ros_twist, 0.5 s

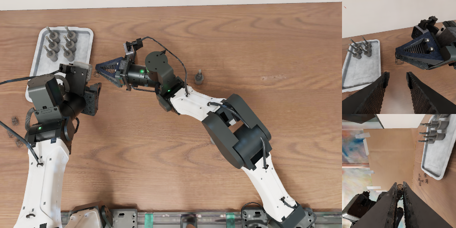R 410 243 181, 19 98 1, 1 1 -100, 15. L 359 264 185, 77 -21 -61, -28 -96 -1, 32. Camera 24 24 895, 33 3 -94, -1 -100 -3

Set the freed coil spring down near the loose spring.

right_twist: {linear: {x: 0.000, y: 0.001, z: 0.000}, angular: {x: 0.00, y: 0.00, z: 0.00}}
right_gripper: {position: 0.009}
left_twist: {linear: {x: -0.001, y: -0.001, z: 0.001}, angular: {x: 0.00, y: 0.00, z: 0.00}}
left_gripper: {position: 0.031}
